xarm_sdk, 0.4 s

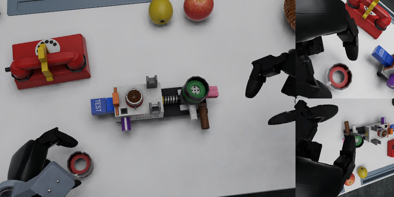R 227 -170 218, -37 59 -72, 90 43 -12, 45, tips 3 56 130, 1 109 124, -41 42 60. L 191 162 63, 4 -71 -70, -100 -5 -1, 64, tips 0 -47 121, -3 -125 127, -40 -49 61. Camera 54 30 776, 34 -3 -94, -8 -100 0
right.set_servo_cartesian([226.7, -170.3, 217.8, -170.7, -43.5, 109.1])
right.set_gripper_position(395)
right.move_thumb(2.7, 55.5, 129.5)
right.move_index(0.9, 109.0, 124.2)
right.move_middle(-40.9, 41.8, 59.8)
left.set_servo_cartesian([191.3, 161.8, 62.8, -179.3, -45.6, -87.8])
left.set_gripper_position(570)
left.move_thumb(0.2, -47.5, 120.5)
left.move_index(-3.1, -125.2, 127.4)
left.move_middle(-39.6, -48.8, 60.6)

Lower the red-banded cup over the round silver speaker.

right.set_servo_cartesian([226.7, -170.2, 217.9, -170.8, -43.5, 109.2])
right.set_gripper_position(442)
right.move_thumb(2.7, 55.8, 129.5)
right.move_index(0.9, 108.8, 124.1)
left.set_servo_cartesian([192.5, 164.4, 62.1, -179.6, -45.8, -86.7])
left.set_gripper_position(626)
left.move_thumb(0.4, -48.1, 120.5)
left.move_index(-3.0, -124.7, 127.4)
left.move_middle(-39.6, -48.8, 60.5)
